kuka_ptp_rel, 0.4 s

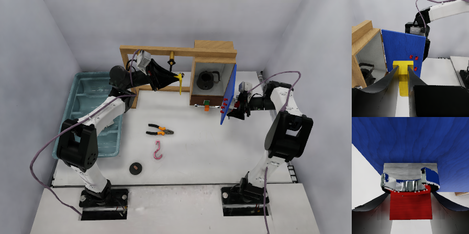R joints -17 104 83 -77 -68 -99, 342 -257 185, 22 90 -37, 97 -23 0, 46. L joints -22 99 74 51 60 -25, 364 -3 379, 9 -97 23, -100 -8 3, 14. Camera -167 10 942, 53 -2 -85, -2 -100 1

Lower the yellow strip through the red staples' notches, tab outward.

R: PTP_REL {A1 -0.01, A2 -0.06, A3 0.10, A4 -0.18, A5 0.00, A6 -0.02}
R: GRIP(0.8)
L: PTP_REL {A1 -6.27, A2 8.82, A3 9.75, A4 -1.01, A5 -0.39, A6 0.09}
L: GRIP(0.0)
